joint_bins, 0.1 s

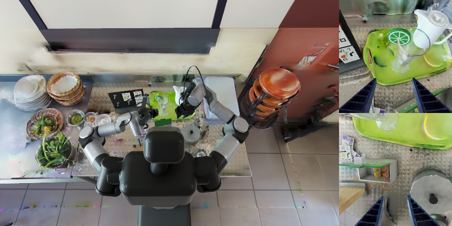R joints -76 -60 45 -98 -96 90 -46, 392 -128 200, 6 30 -95, 20 -94 -28, 39. L joints -57 49 -41 -132 34 87 21, 449 57 213, 71 -27 -65, -23 -96 14, 59. Camera -162 -31 1309, 47 -2 -88, -1 -100 2

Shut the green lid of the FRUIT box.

122 135 132 132 131 132 132 98 122 127 132 123 141 144 119 128
